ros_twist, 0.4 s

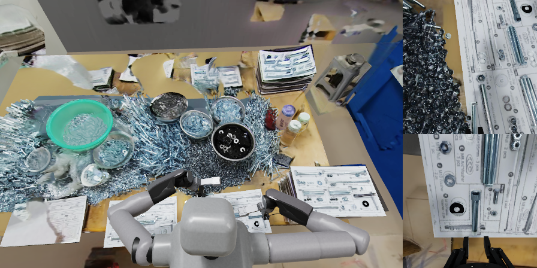R 209 -308 76, 1 -10 -99, 99 11 0, 24. L 325 1 58, 0 -41 -91, -100 -1 0, 11. Camera -87 44 1363, 53 -2 -85, -1 -100 1

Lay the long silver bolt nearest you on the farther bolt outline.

right_twist: {linear: {x: 0.000, y: 0.000, z: 0.000}, angular: {x: 0.00, y: 0.00, z: 0.00}}
right_gripper: {position: 0.024}
left_twist: {linear: {x: -0.006, y: -0.116, z: 0.000}, angular: {x: -0.01, y: 0.00, z: 0.06}}
left_gripper: {position: 0.000}
